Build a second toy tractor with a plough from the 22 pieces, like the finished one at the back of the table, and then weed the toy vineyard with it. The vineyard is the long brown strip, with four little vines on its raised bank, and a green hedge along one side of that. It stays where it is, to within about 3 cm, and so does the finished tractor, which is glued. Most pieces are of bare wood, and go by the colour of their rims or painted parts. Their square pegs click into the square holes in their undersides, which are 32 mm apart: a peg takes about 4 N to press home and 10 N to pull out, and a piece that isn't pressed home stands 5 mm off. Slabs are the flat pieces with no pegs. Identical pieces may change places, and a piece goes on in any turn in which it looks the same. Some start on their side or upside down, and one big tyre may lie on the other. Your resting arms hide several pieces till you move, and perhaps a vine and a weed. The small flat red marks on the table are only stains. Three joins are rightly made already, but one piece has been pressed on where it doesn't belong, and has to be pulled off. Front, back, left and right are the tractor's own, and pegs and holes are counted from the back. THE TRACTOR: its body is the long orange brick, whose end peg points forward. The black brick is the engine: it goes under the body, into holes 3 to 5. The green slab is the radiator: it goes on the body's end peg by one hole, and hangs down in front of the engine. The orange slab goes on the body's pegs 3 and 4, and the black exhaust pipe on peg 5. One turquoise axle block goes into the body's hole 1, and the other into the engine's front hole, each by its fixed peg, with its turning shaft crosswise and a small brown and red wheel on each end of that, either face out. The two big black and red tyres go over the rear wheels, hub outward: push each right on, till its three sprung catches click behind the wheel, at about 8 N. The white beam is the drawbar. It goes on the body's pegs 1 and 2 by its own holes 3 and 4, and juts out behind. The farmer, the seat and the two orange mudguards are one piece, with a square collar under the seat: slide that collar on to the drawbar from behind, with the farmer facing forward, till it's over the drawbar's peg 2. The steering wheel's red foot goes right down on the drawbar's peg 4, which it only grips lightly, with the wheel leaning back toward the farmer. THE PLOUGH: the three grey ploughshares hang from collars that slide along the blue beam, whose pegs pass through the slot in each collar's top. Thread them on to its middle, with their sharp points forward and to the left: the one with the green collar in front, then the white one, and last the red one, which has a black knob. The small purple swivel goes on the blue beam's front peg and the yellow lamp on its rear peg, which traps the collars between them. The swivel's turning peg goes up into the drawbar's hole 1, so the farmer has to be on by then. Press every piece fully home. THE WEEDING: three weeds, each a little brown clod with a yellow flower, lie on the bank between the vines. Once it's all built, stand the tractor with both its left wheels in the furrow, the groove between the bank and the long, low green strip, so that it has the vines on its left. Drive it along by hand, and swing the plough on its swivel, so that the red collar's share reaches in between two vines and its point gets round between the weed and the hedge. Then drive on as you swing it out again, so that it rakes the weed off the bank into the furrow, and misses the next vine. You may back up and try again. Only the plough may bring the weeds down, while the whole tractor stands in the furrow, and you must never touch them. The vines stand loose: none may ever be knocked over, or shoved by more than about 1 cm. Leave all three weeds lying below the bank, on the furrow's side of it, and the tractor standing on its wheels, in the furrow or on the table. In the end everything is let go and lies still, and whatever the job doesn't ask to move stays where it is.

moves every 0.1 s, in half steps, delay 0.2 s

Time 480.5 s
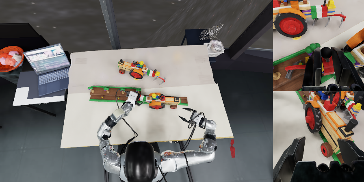C568 R567721304422534552547478585054e584686246 L502723337545541579587498451017e449711271

L514500482499480498490
L514500482499480498490
L514500482499480498490
L515500484499482498490
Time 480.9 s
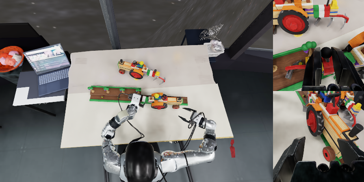C568 R567721304422534552547478585054e584686246 L504723335535541584593498463017e454714271

L515500484500482500490
L515500484500482500490
L517500485500484500490
L516502488499490498490
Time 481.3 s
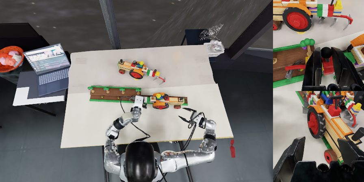C568 R567721304422534552547478585054e584686246 L506723333524541588597499474017e459716271

L514502492500494500490
L515502494500494500490
L515502494
L516500495
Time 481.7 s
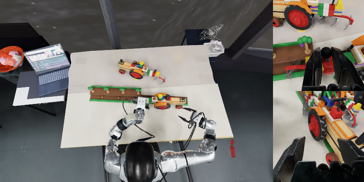C568 R567721304422534552547478585054e584686246 L509723331518541589598498481017e464718271

L511500495
L508500497
L505500496
L505500496
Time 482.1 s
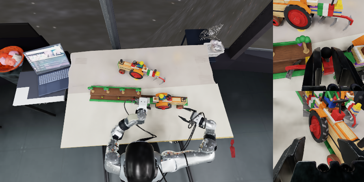C568 R567721304422534552547478585054e584686246 L511723331517542589598498482017e466718271

L505500496
L505500496
L505500496
L505500496
L503500498
hold
